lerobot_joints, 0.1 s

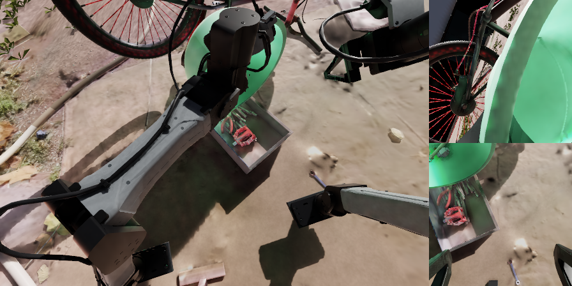R joints -12 76 99 -85 -6 -11, 271 -351 420, 48 1 -88, 1 -100 0, 98. L joints -53 127 120 -2 -38 57, 461 -133 434, 96 -25 -13, -23 -42 -88, 14. Camera 84 -10 687, 38 -4 -92, -29 -95 -7
{"right_j1.pos": -12.5, "right_j2.pos": 76.4, "right_j3.pos": 99.1, "right_j4.pos": -84.7, "right_j5.pos": -6.4, "right_j6.pos": -11.4, "right_grip.pos": 100, "left_j1.pos": -53.2, "left_j2.pos": 127.0, "left_j3.pos": 120.0, "left_j4.pos": -2.5, "left_j5.pos": -38.2, "left_j6.pos": 56.7, "left_grip.pos": 14}

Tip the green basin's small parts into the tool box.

{"right_j1.pos": -12.5, "right_j2.pos": 76.4, "right_j3.pos": 99.1, "right_j4.pos": -84.7, "right_j5.pos": -6.4, "right_j6.pos": -11.4, "right_grip.pos": 100, "left_j1.pos": -54.9, "left_j2.pos": 124.0, "left_j3.pos": 113.6, "left_j4.pos": 8.5, "left_j5.pos": -48.2, "left_j6.pos": 68.4, "left_grip.pos": 0}
